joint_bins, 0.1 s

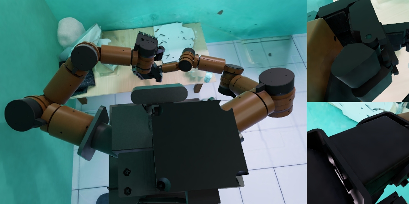R joints 149 -92 31 54 -109 24 -115, 476 31 114, 95 -15 -27, -21 -96 -19, 27, tips -99 -74 149, -103 -121 143, -68 -124 140, -37 -90 42, -19 -109 35. L joints -34 111 -159 56 -65 -81 99, 487 10 153, -22 13 -97, 88 45 -14, 61, tips -95 71 151, -111 135 154, -87 154 152, -37 91 42, -19 109 34. Camera -281 27 1224, 39 -2 -92, -8 -100 -2

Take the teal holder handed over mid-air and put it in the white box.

128 128 128 128 128 128 128 42 128 128 128 128 128 128 128 128 128 128 128 128 128 128 128 129 127 128 134 129 126 123 102 128 128 128 128 128 128 128 128 128 128 128 128 128 128 128
